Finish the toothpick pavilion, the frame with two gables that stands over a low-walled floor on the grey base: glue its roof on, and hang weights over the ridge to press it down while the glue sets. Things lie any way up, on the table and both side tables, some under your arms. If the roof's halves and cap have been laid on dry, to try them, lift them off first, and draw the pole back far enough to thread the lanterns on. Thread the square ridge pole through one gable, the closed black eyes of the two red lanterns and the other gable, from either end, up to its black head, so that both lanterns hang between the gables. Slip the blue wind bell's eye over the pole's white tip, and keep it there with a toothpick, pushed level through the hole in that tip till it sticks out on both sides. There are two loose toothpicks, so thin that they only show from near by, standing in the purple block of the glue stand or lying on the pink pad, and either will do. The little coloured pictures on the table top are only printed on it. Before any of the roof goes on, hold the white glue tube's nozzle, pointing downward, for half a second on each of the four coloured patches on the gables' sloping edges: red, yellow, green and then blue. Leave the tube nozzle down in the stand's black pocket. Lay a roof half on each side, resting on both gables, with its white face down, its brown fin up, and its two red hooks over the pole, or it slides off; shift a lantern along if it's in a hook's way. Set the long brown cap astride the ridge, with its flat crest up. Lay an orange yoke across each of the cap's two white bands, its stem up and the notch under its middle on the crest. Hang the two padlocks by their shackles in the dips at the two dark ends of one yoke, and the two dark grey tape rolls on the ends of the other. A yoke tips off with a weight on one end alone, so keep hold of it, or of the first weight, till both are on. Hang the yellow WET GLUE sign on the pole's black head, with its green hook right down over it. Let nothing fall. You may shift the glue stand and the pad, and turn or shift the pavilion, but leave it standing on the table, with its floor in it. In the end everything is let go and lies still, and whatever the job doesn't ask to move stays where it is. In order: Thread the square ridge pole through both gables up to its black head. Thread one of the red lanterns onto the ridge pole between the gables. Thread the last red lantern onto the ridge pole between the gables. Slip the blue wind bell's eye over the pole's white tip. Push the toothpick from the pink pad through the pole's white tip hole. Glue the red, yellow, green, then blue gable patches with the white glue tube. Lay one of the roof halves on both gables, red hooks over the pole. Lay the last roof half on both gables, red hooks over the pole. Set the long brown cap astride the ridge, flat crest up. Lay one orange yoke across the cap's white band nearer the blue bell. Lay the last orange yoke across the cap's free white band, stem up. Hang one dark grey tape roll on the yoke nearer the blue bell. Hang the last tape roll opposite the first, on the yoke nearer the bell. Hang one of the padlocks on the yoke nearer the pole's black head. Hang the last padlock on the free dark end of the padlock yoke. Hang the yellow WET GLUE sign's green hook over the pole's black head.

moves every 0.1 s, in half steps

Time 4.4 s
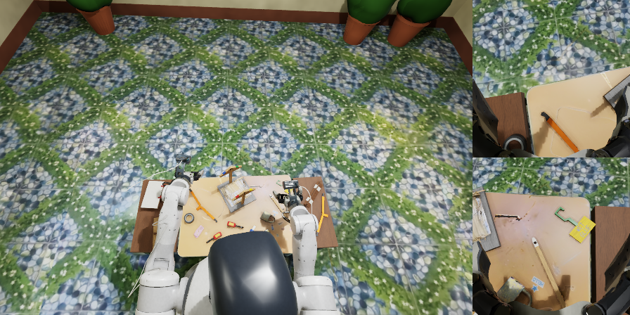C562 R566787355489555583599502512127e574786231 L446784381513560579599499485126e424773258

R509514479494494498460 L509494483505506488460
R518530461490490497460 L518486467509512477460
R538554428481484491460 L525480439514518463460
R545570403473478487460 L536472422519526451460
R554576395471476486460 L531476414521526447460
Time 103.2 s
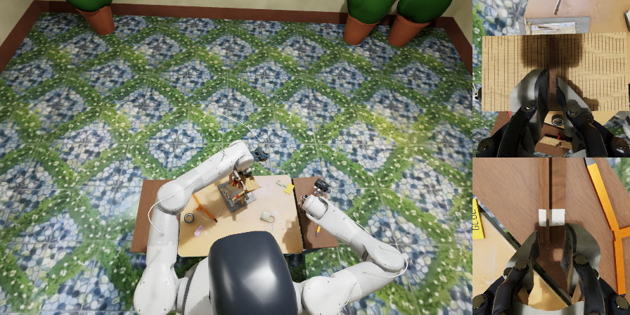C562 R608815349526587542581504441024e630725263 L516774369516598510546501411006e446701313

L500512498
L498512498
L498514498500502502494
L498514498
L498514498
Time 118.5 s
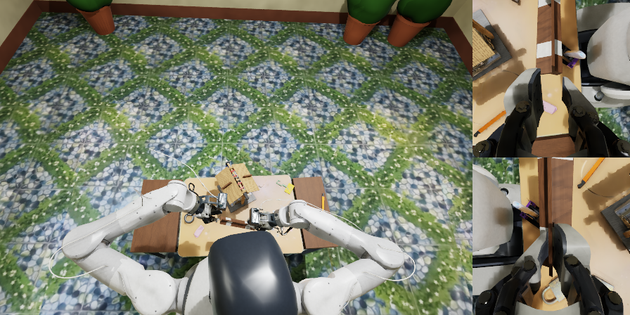C562 R516780307422562496505513599004e629722267 L485763311562578487496487401019e381706277

L524530493
L528534492
L524530493
L518522493
L508512498500500500481
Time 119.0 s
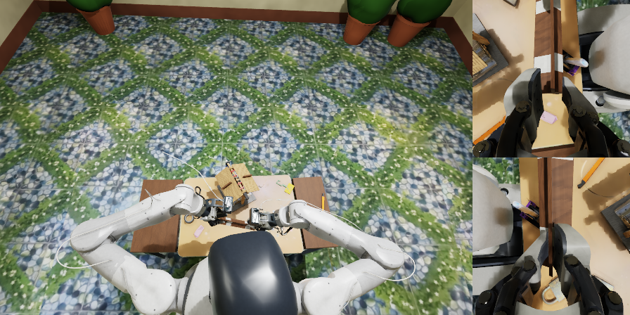C562 R516780307422562496505513599004e629722267 L490769310562577486495486401014e383709281

L502506498500500500481
L500502500500500498490
hold
hold
hold
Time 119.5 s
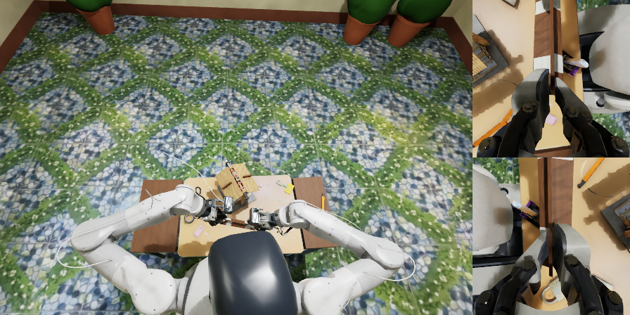C562 R516780307422562496505513599004e629722267 L491769310562577486495487401003e383709281

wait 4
R500500500500500500520
R500500500500500500520
R502502500500500500515
hold
hold
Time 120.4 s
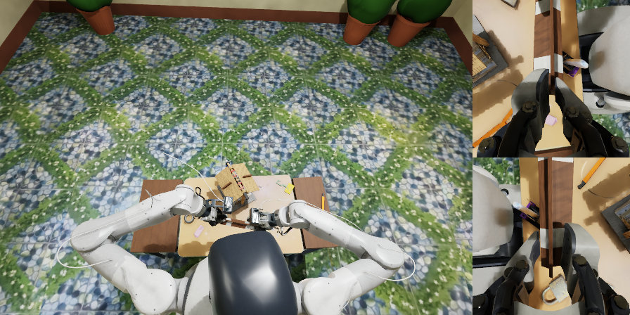C562 R516780307421562496505513599022e629721266 L491769310562577486495486401003e383709281

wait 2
R518488501
R534472502
R529450520516498501506
R514436535530498502506
R491416553548496505500 L498490508490494501497
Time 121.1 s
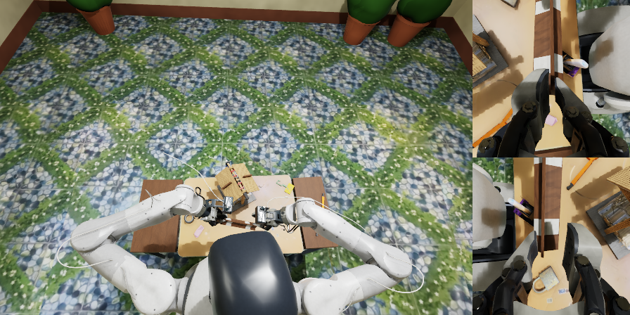C562 R521770311421561503504499600028e631720261 L490769309562577485496485401003e383709281

R473402566560492507500 L499480514480486499497
R466396568565492509500 L498466532468474496497
R466396568565492509500 L496456538456466494497
R469406560556492507500 L492452546452464495497
R473414556552494507500e491506523 L494452546452464495497
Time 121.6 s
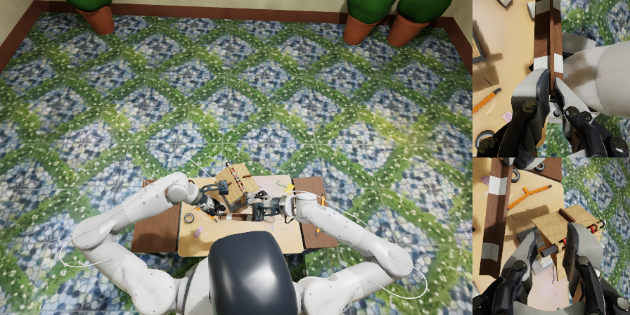C562 R513746328416547528498447585028e630717264 L490759316571566475518449416003e384707283

R482440541536496506500e493510514 L494454546452464495497
R487464523520498505500 L494454544452464495497
R495484512510500501500 L492454544452464495497
R498494504 L492454544452464495497e500510500
L494454542452464495497e500512500
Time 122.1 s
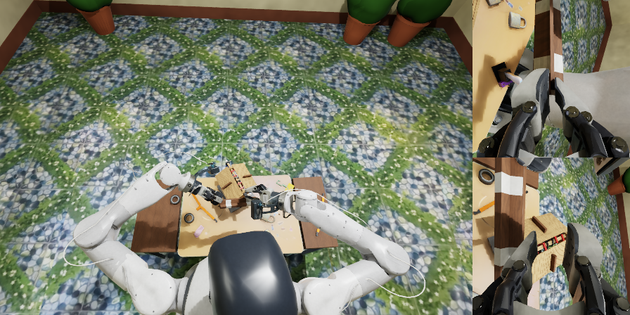C562 R511740332415541533499436577028e629718266 L488747326582550473536418457003e385707284

L496450542452464493497
L496456538456468494497
L494462534462470494497
L495472524474480495497
L497482516484488499497
